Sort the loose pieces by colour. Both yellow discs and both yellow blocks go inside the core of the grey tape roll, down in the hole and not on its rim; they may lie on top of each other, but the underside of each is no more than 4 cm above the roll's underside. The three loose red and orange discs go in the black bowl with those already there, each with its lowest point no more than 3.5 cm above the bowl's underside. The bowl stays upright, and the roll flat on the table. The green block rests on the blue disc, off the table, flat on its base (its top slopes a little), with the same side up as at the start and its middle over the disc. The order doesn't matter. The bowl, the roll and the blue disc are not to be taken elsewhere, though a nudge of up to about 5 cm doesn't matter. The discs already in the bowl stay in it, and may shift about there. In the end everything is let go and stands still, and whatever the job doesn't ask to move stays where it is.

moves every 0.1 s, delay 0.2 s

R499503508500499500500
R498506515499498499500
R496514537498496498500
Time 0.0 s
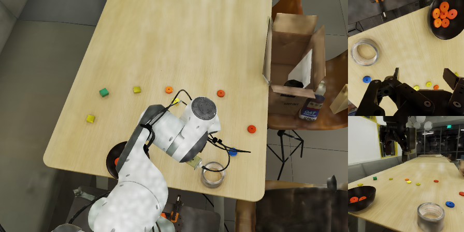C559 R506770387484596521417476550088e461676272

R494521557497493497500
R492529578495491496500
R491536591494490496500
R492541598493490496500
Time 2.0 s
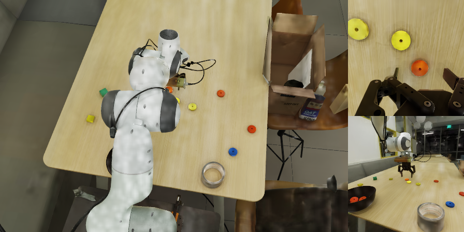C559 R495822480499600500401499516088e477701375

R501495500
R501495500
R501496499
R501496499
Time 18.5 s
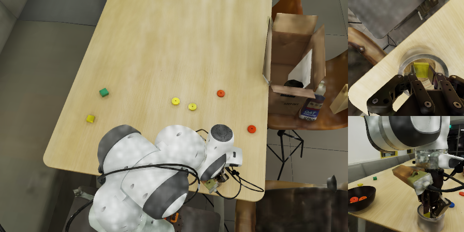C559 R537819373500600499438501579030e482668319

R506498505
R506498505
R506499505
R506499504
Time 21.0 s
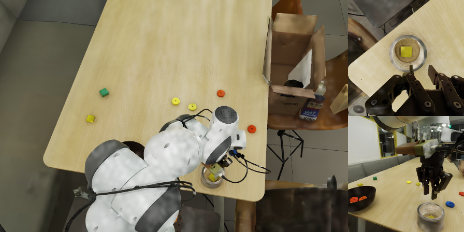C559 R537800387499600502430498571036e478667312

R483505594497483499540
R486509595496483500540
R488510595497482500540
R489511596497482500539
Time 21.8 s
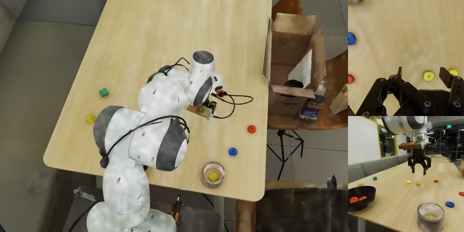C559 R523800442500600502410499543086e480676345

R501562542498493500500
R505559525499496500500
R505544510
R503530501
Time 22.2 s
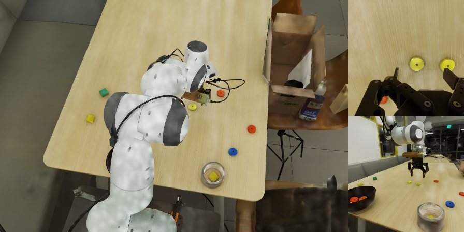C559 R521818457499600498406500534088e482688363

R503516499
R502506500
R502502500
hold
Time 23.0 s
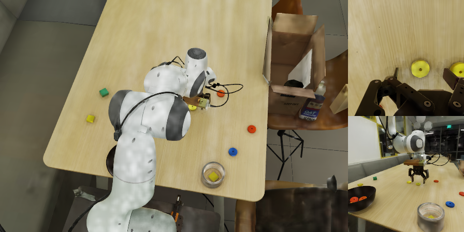C559 R522823458500600499406500533088e484692367

R498499498
R498498498
R499497499
R500497499
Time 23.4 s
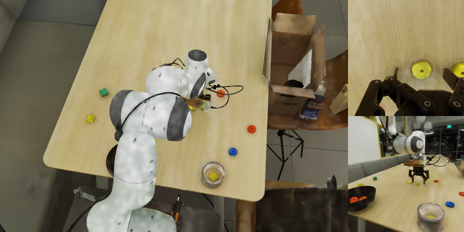C559 R522824457499600500406499534088e484692367

R500498499
hold
hold
hold
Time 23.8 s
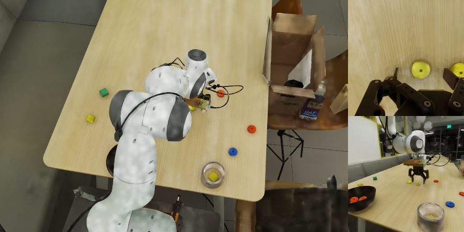C559 R521823457499600500406499534088e484692366

hold
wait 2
R500500500500499500460
R500500500500499499460
R500500500500500499460
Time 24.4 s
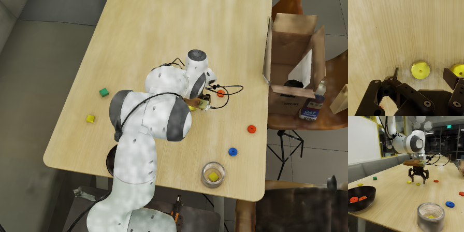C559 R521823457499600500406499533084e484691366

R501500500500500499460
R501500500500500499460
R501501500500500499460
R501501500500500499460
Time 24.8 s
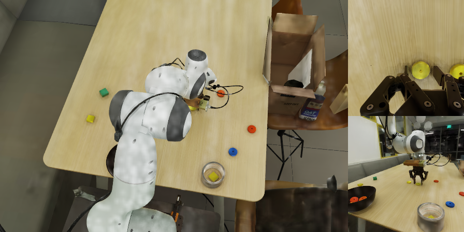C559 R521823457499600500406499533044e484691366

R501501500500500499464
R500493500499500499464
R500484500499500500464
R502462492499502500490
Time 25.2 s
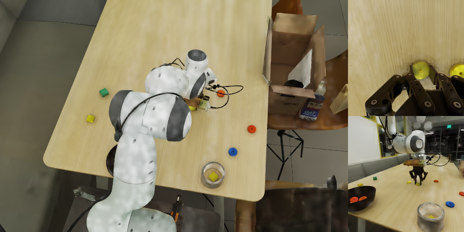C559 R521823457499600500406499533036e484691366

R504441484499504500490
R508433459498508500490
R510432437498512500490
R512450414498516501490
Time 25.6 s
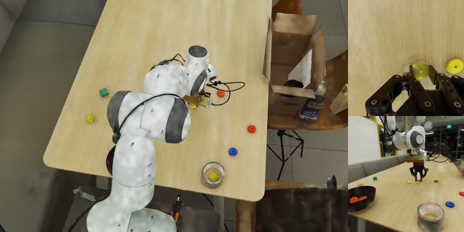C559 R523812456500600502406499535036e483686359

R512467399498518501490
R511483392498519501490
R511492392498519501490
R512495395500520500490
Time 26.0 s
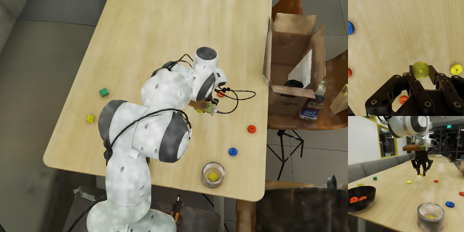C559 R529800432500600500413500549036e481675342

R514495398501520499490
R517495403502520499490
R520496408502520499490
R519502420503518499490
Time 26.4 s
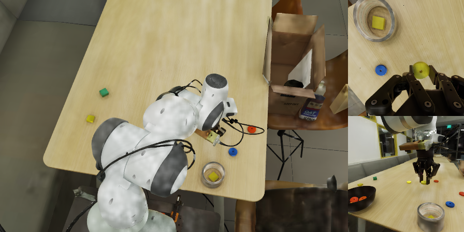C559 R534801401499600498424501564036e480669323

R518508430502516499490
R513520454502512498490
R509529473501509498490
R507535489500506498490
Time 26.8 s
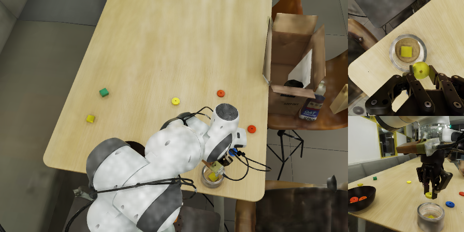C559 R539804378498600500434499575036e479667310

R508540497499504498490
R507535498499504499490
R504530497499503499490
R505519499
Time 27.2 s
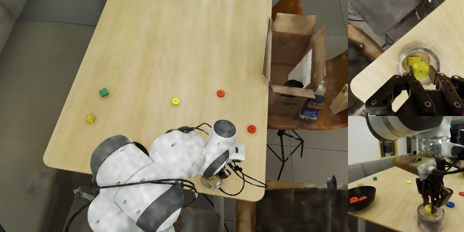C559 R538814374499600501437499578036e480667313

R507509501
R509502503
R510499504
R509499504
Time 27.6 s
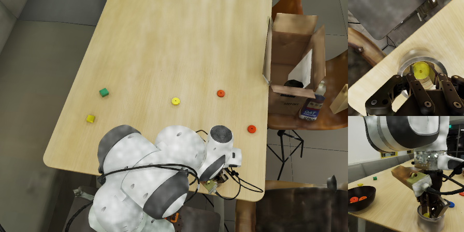C559 R536819373500600500438500578036e482668318

R509499504
R509499504
R508499503
R506500503
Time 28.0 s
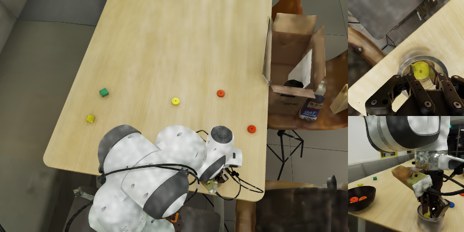C559 R537819373500600501438499579036e483668319

R503501501
hold
hold
hold
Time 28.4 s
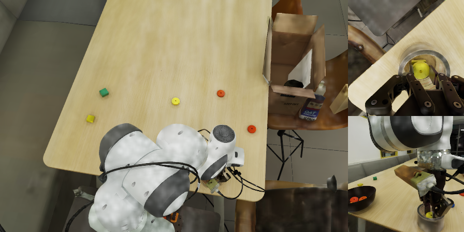C559 R539819374500600500439500579036e483668320

hold
hold
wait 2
R499499500500500501514
R499500500
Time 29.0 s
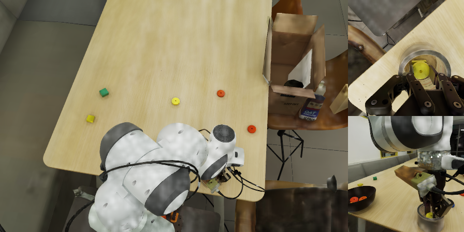C559 R539819374500600500438500579036e483668320

R499492500
R499483500500500500496
R500465500500500500495
R500448501500499499495
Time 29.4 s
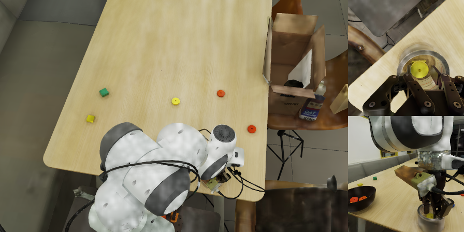C559 R539819374499600500438500579045e482668318

R503444516500498499500
R506447530501497499500
R510461554500495498500
R513476573499492498500
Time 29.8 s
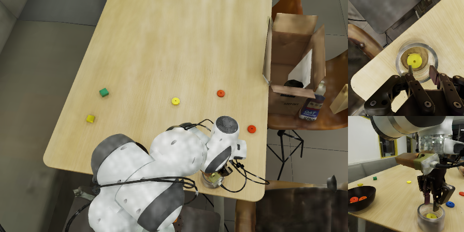C559 R539806379499600501436498577040e480667313

R514491588498491499500
R517503596497489500500
R521510598496489500540
R524514599495488500540
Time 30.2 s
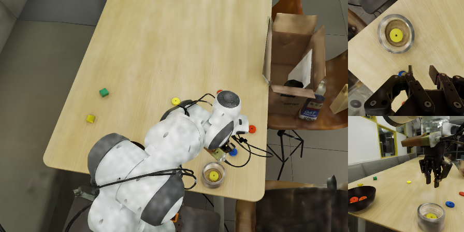C559 R541796401500600504429497571040e480668320

R526514600495488499540
R526512601496488499535
R526512602497488500526
R525512602497489500517
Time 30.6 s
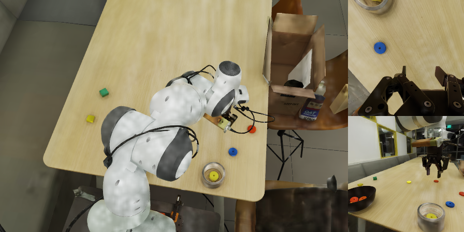C559 R546797433500600502420499560076e485677345

R528520604497489500508
R530528605498489500500
R527528578498492500500
R525544561498494500500
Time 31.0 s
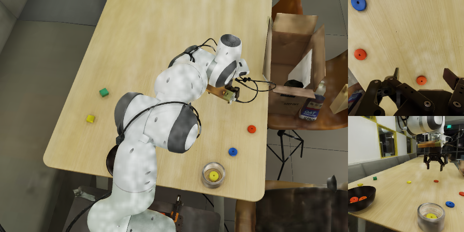C559 R549798459500600501414499552088e489690361

R522555548498496500500
R518558534499497501500
R514558523
R510547508
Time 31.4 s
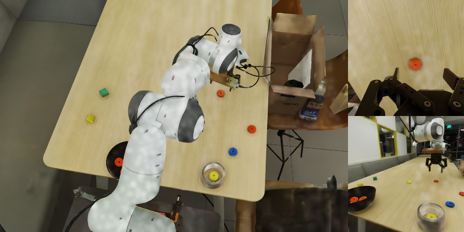C559 R553810474500600500411500546088e495706374

R506534499
R506519498
R505508499
R505504500
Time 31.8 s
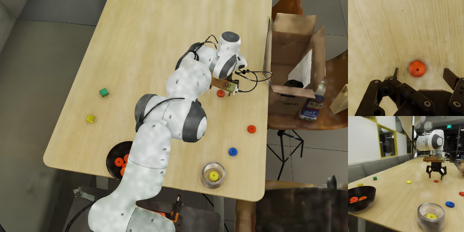C559 R554822476499600498411500545088e497715379

R505504499
R505504499
R505504499
R505504498
R503504497
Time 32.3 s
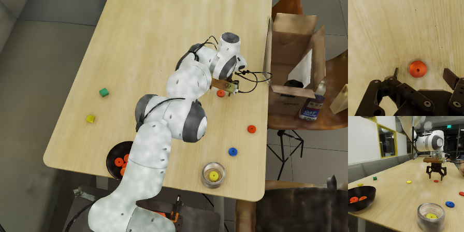C559 R554822476499600499411500545088e498716379

R501504497
R499502498
hold
hold
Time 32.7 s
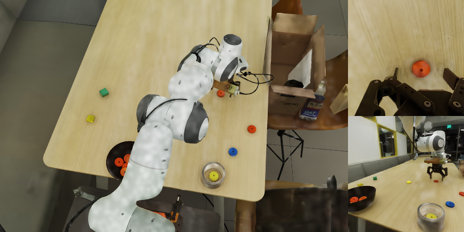C559 R555824476499600500411499546088e498716378

hold
hold
hold
hold
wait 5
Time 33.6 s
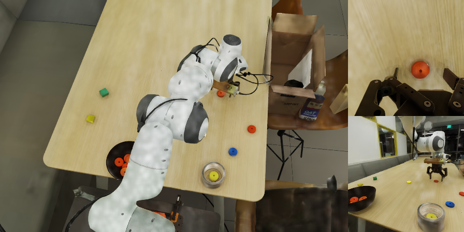C559 R555823476499600500411499546088e498716378

hold
hold
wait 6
R500500500500500500460
R500501500500500500460
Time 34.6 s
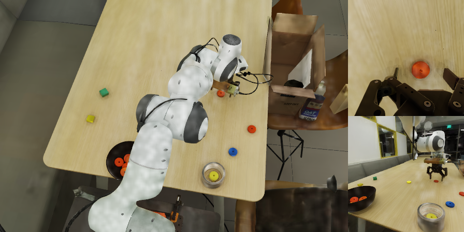C559 R555823475500600500411500546086e498715378

R500501500500500500460
R500501500500500500460
R500501500500500500460
R500500501500500500460
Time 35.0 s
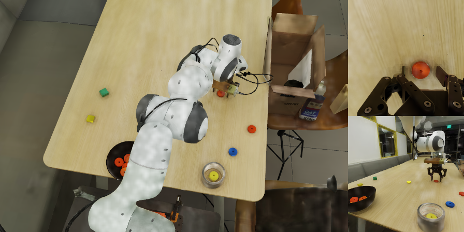C559 R555823475499600500411500546050e498715378

R500500501500500500460
R500501501500500500464
R500493501500500500464
R500485500500500500464
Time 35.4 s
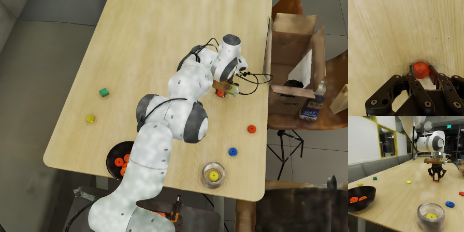C559 R555823475499600500411500546036e498715378

R495464495500499500490
R489446490500498500490
R472439472499495501490
R456438455498492501490
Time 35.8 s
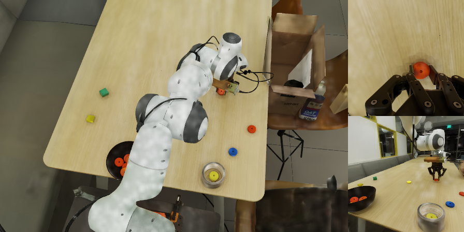C559 R555817476501600501411500545036e496710376

R440454437498489502490
R429470426498487502490
R425485420499486501490
R424495417500486501490
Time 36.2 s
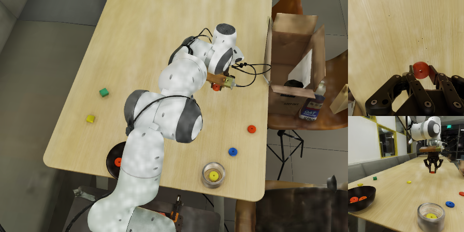C559 R543802466500600500407501538036e490694366

R425499418501486501490
R427498420502486501490
R429495424503485500490
R430492426503485500490
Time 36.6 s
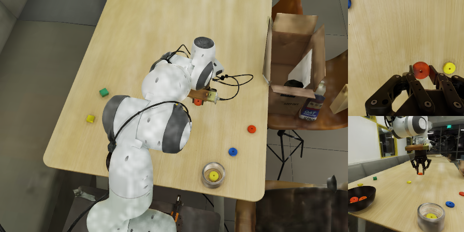C559 R521802444500600497403500525036e481678349

R431491429504485500490
R432490431504486500490
R433490433504486500490
R435489434504487499490
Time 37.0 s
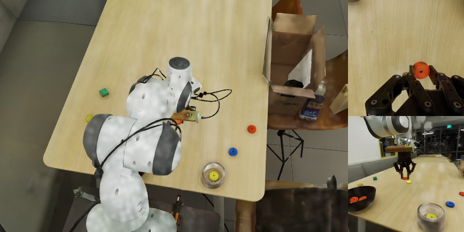C559 R499803422499600496401500510036e475670330

R435489436505488499490
R436489437505488499490
R438492445505489499490
R439495452505490500490
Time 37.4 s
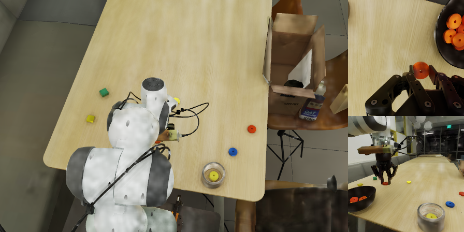C559 R476803398500600495400499493036e471667307

R449504464505492500490
R457512473505495501490
R473522487505498501490
R485529499504500502490
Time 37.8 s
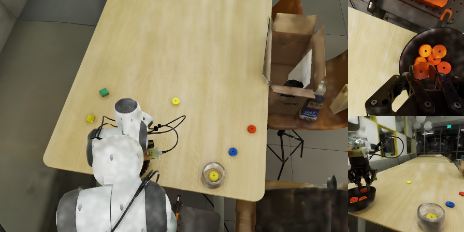C559 R462806384501600496402501482036e470668296

R493525503503501502490
R497522503501502502490
R497514503
R498510501
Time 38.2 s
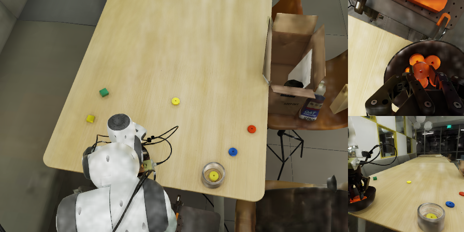C559 R459813382501600501402501480036e470667296

R498508499498502501490
R499506499498502501490
R499506499498502501490
R499506499498502501490
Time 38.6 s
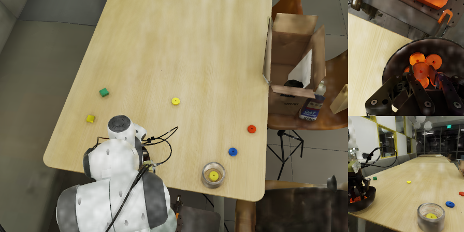C559 R459814382501600502402501480036e470667299

R499506499
R499504501
R499501503
R500498505
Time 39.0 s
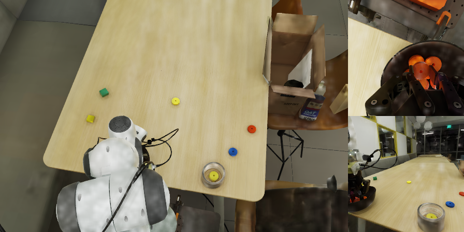C559 R459816381500600499402500482036e469667301

R501496506
R501495507
R501495507
R500495507
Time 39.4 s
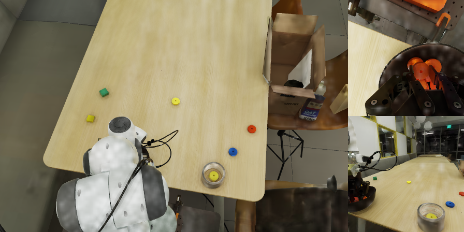C559 R459817380500600498402500482036e469667302

R500495507
R500495506
R500496504
R500498501
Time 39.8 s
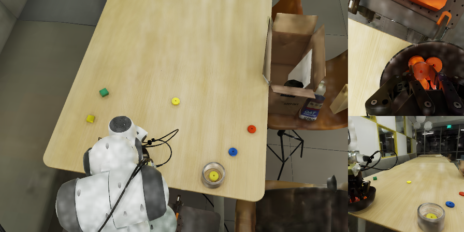C559 R459816382500600499402500482036e469667302

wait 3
R500500498
R500500498
R500500498
R500500498
R500501498500500500514
R500501498499500500509
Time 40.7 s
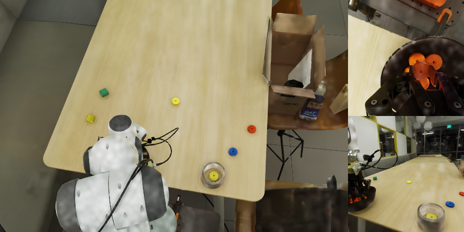C559 R459815382500600500402500482036e469667302

R500493498499500500509
R500485498
R496473509500499500500
R492463521501498500500
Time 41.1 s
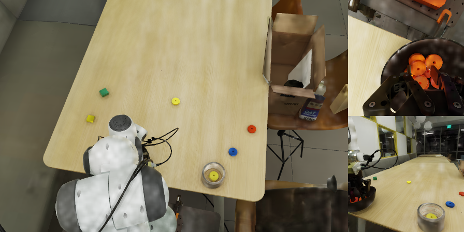C559 R459815382500600499402500482045e469667300

R481465546501495500500
R472471567501492500500
R464483583499490500540
R460497592497489500540
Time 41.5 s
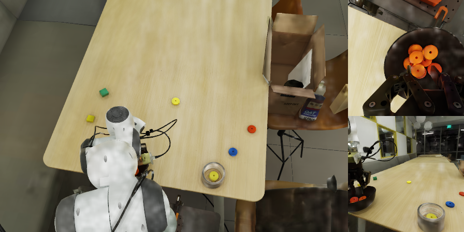C559 R456804390500600503402501479045e469667299

R459508597495488500540
R460516601495488499530
R461519603495488499521
R461519604495488498511
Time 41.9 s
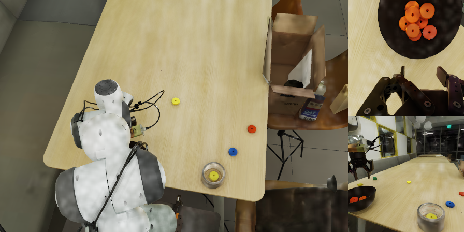C559 R445799415499600504405500468076e466668316

R461518604496488498500
R461518604496487498500
R460521608497488498500
R459526612497488498500
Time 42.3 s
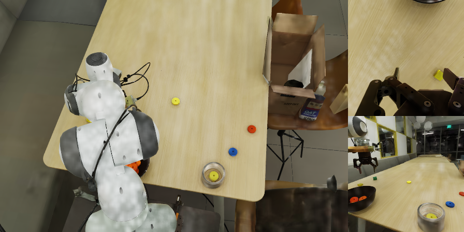C559 R434799441498600502410499457088e463674341

R464539602498489498500
R469552591498491497500
R479562565498493497500
R488566544498496497500
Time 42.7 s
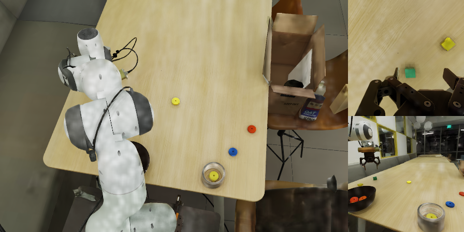C559 R422804470497600501415498447088e458689363

R496557522498497497500
R501545507499498497500
R503530504500499497500
R503519504502499497500
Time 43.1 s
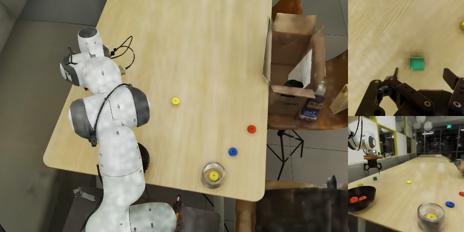C559 R420816476497600498417497445088e456699373

R502514506502499497500
R502514506502499497500
R502514505502499497500
R502514505502499497500
R502514504502500497500
